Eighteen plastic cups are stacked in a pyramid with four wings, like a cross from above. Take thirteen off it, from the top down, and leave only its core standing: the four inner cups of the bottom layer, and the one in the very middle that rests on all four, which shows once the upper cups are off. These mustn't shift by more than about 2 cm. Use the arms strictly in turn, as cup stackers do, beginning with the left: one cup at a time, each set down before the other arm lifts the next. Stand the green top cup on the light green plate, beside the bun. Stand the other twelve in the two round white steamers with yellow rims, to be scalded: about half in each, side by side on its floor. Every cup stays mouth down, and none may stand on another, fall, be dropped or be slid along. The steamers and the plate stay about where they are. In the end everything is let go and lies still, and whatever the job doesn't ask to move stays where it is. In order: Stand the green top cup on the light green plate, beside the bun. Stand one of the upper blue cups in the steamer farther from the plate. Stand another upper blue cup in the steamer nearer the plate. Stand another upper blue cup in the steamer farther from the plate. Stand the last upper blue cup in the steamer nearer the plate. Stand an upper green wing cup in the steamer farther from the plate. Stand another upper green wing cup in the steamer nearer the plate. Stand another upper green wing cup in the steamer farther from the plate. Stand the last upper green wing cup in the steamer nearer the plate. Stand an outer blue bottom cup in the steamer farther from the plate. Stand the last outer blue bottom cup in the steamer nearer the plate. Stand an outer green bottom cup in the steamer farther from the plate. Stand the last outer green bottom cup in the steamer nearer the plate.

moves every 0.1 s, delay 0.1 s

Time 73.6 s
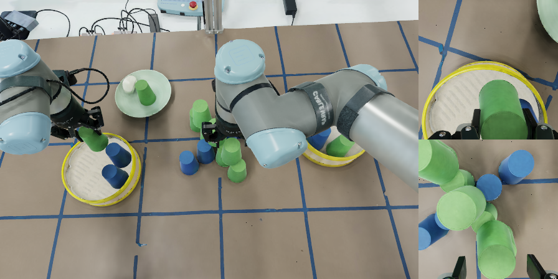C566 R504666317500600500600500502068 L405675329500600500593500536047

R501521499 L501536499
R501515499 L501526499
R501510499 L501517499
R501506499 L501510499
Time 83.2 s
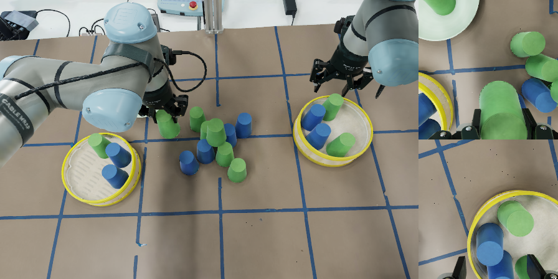C566 R566662353500600500597500476068 L455659330500600500600500495047

R401512474 L405490438499514500490
R401525476 L406494438500515500490
R402532480 L406498438500515500490
R409539486 L411503441500514500490
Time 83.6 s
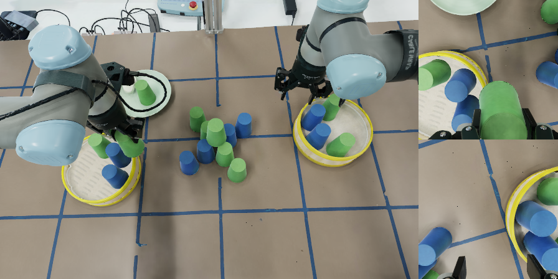C566 R546664347500600500597500476068 L435656317500600500599500485047

R415542492 L416507444500514500490
R429541499 L429511453500512500490
R441537505 L440515460500510500490
R457530508 L456515471500507500490
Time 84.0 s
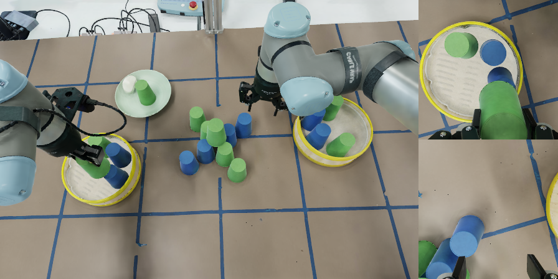C566 R525673345500600500597500476068 L415658303500600500596500473047

R470523508 L469514480500505500490
R482515507 L481510488
R490509505 L489506494
R495505503 L494503498
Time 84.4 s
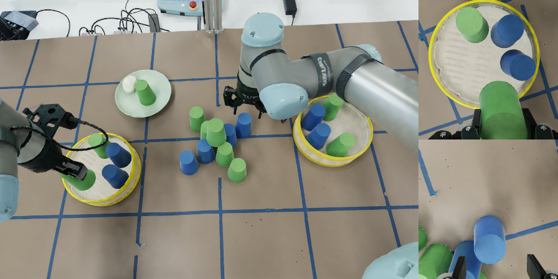C566 R517679347500600500597500476068 L406661297500600500595500469047

R497503502 L497502500
R499502501
R499502501
hold
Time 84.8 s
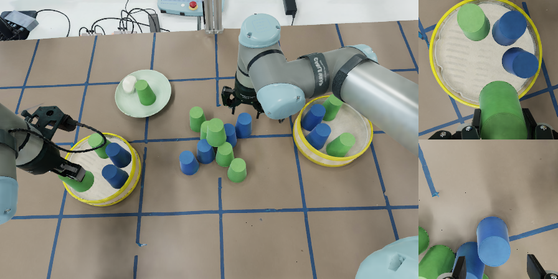C566 R516680347500600500597500476068 L405661297500600500595500468047

hold
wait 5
R500504499 L501507499
R500508499 L501515499
R500517499 L501531499
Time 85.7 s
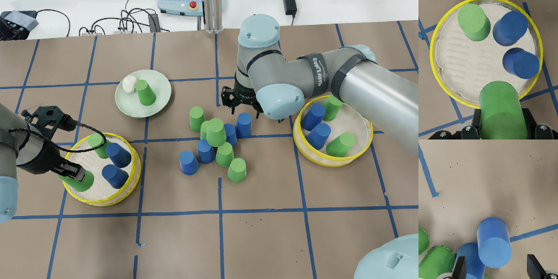C566 R516680348500600500597500476068 L405662297500600500595500468047

R500525499 L501545498
R500530499 L501554498
R500533499 L501559498
R500530499 L501554499
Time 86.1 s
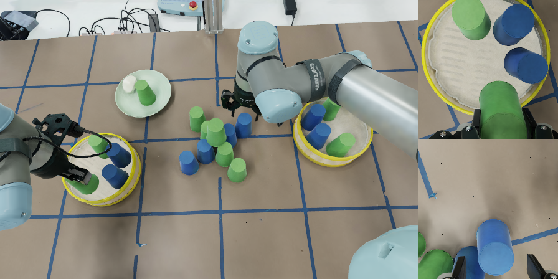C566 R516685348500600500597500476068 L405671297500600500595500468047

R500527499 L501548499
R500520499 L501536499
R500515499 L501526499
R500510499 L501516499
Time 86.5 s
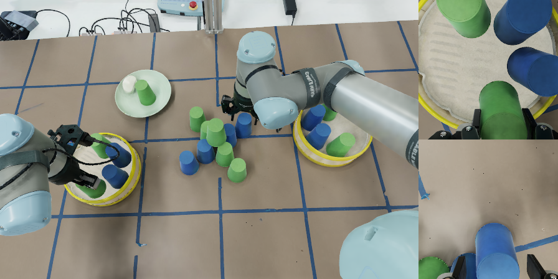C566 R516691348500600500597500476068 L405683297500600500595500468047

R500507499 L501510499
R500504499 L501505499
R500503499 L501503499
R500502499
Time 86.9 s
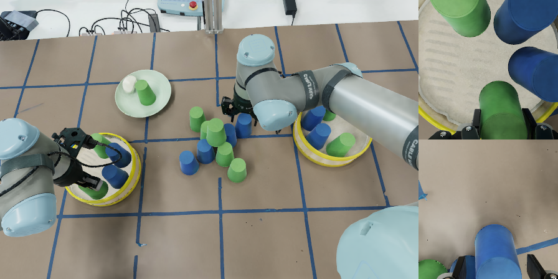C566 R516693348500600500597500476068 L405686297500600500595500468047

hold
hold
hold
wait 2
R500499500500500500460 L500500500500500500521
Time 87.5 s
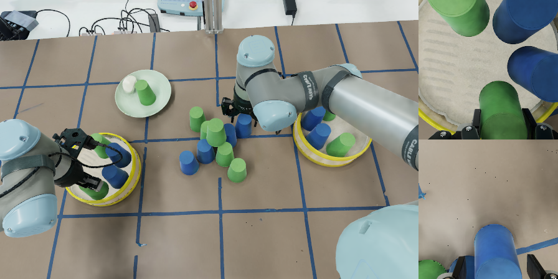C566 R516694347500600500597500476068 L405686297500600500595500468047

R500499500500500500460 L500499501500500500521
R500499500500500500460 L500499501500500500521
L500499500500500500521
R500499500500500500460 L500499500500500500516
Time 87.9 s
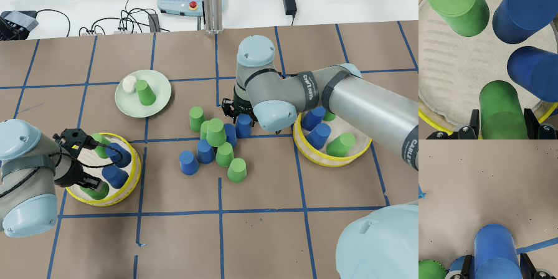C566 R516694347500600500597500476051 L405686297500600500595500468059

R500499500500500500460
R500494500500500500460 L500495501
R500489500500500500460 L500491501
R507472500 L500475501
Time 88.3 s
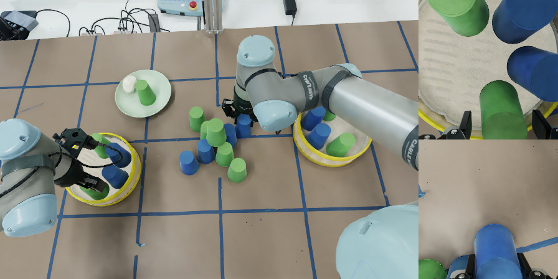C566 R516693347500600499597499476047 L405686297500600500595500468067

R513457499 L501461501
R532443497 L511444503
R550434494 L521431506
R569433491501501501490 L543438512
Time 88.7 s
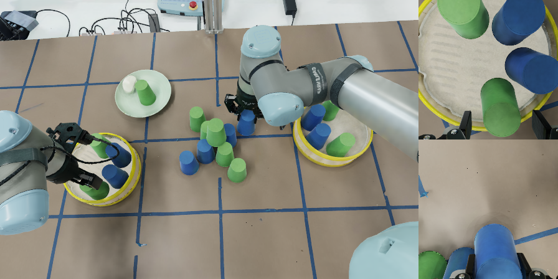C566 R519685347500600499597499476047 L406678297500600500595500468067

R584435487 L563449518
R594441485500502500490 L579471523
R601445483500503500490 L589489526
R605452483500504500490 L594507527
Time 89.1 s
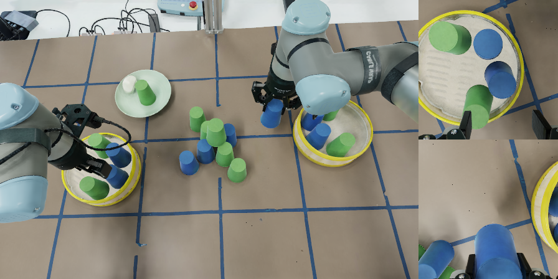C566 R537669344500600500597500475047 L419665301500600500595500468067

R609457482500504500490 L596519527
R610465482500504500490 L595527528
R611471481500504500490 L594533527
R607483482500503500490 L588535525
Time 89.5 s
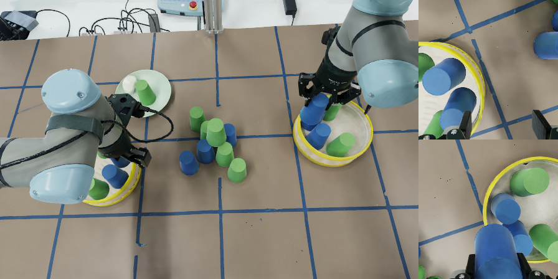C566 R563658340500600500596500472047 L442668308500600500595500468067

R602493483500503500490 L583536524
R586507485 L571532520
R571517488500503500490 L561529517
R550520491 L546522513
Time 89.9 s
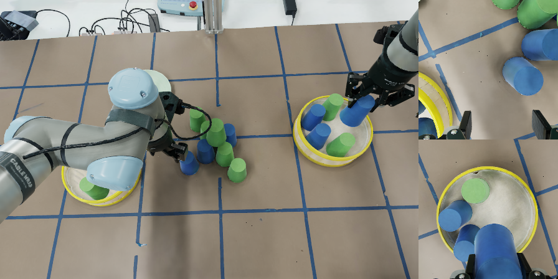C566 R588656336500600500595500470047 L461676314500600500595500468067

R534519494 L533517509
R520514497 L521511506
R511509498 L512506504
R506506499 L506504502
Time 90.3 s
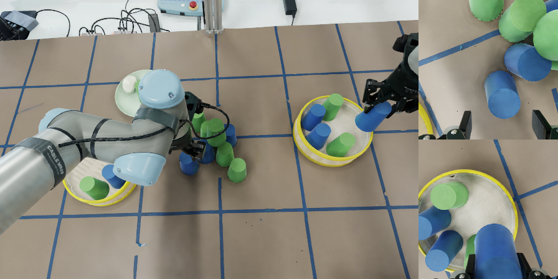C566 R597660335500600500595500468047 L471681316500600500595500468067

R503504500 L503502501
R502503500 L502501500
R501502500
hold
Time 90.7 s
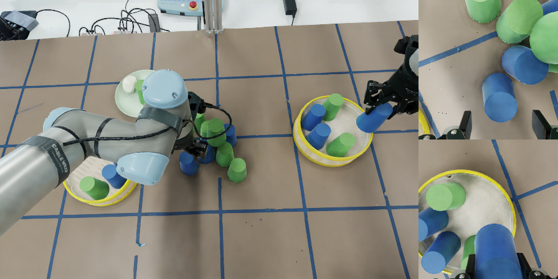C566 R598661335500600500595500468047 L472681317500600500595500468067

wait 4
R500508500 L499505500
R500516499 L499509500
R501532499 L499517500
R501545498 L499525500
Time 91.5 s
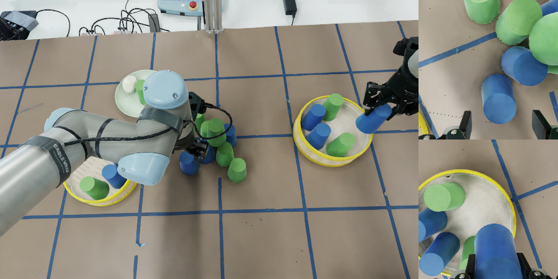C566 R598663335500600500595500468047 L472682317500600500595500468067

R501554499 L499529500
R500559499 L500532500
R500554499 L499529499
R500548499 L499526499
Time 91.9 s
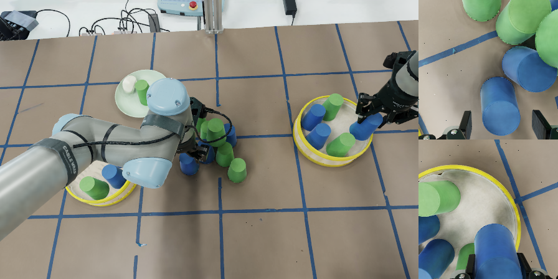C566 R598675334500600500595500468047 L472688317500600500595500468067

R500536499 L499520499
R500526500 L499514499
R500516500 L499509500
R500509500 L499505500
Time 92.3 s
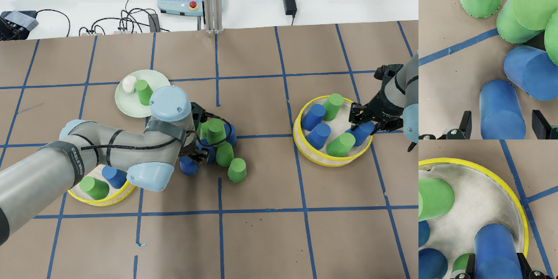C566 R598685334500600500595500468047 L472693317500600500595500468067

R500505500 L499503500
R500502500 L499502499
hold
hold
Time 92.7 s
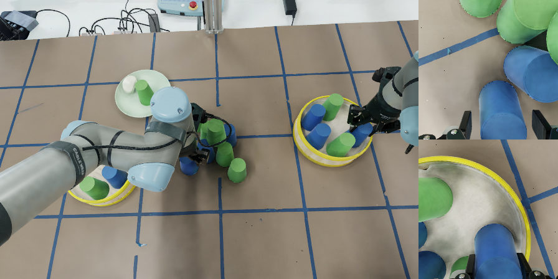C566 R598686334500600500595500468047 L472694317500600500595500468067

hold
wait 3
R500499500500500500521 L500499501500500500460
R500499500500500500521 L500499501500500500460
R500499500500500500521 L500499501500500500460
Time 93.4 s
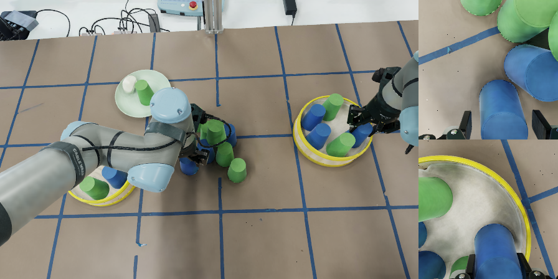C566 R598686334500600500595500468047 L472694317500600500595500468067

R500499501500500500521
R500499501500500500518 L501499501500500500460
L501499500500500500460
R500494500 L500495500500500500460
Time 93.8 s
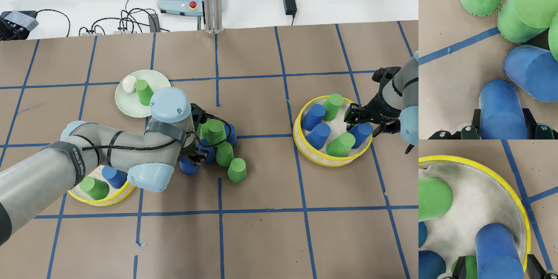C566 R598686334500600500595500468068 L472694317500600500595500468047

R500490500 L500492499500500500460
R499472500 L496478495
R498455499 L491464492
R489434497500498500500 L476451490
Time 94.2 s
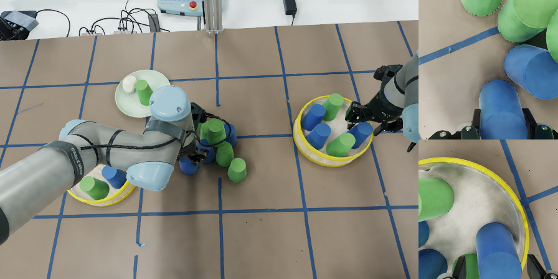C566 R598683334500600500595500468068 L471692316500600499595500468047

R481418495 L461441489
R456422488500495500500 L445439490
R434430481500494500500 L432439492
R413455475500491500500 L423444495
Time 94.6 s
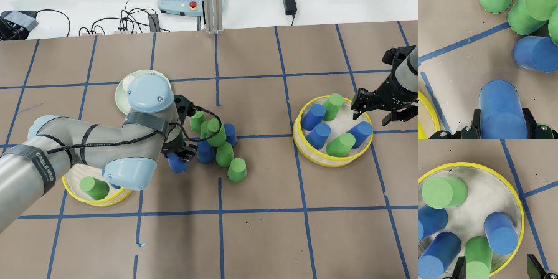C566 R594666333500600500595500470068 L463679314500600500595500468047

R400477471500490500500 L416447499
R393499469500489500500 L412453502
R389515468500488500500 L409457505
R389527467500487500500 L407462508
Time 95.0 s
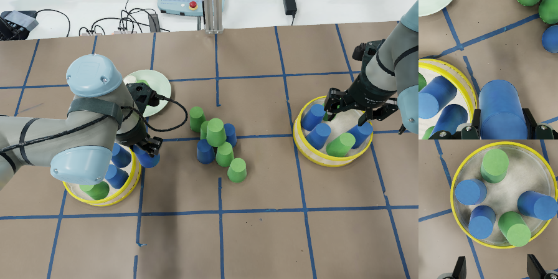C566 R571658327500600500597500477068 L444666314500600499595500468047

R389535468500487500500 L405465510
R391541468500487500500 L404472512
R393545468500487500500 L403478513
R399545470500488499500 L408489513
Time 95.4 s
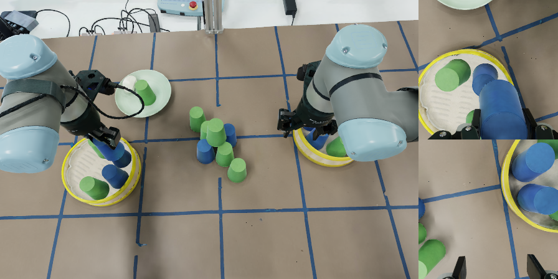C566 R544665320499600500599501488068 L421658317500600499595500468047

R405544471500488499500 L413498512
R419539475500490499500 L427509510
R430535478499491500500 L440518508
R448526483499494500500 L458520506
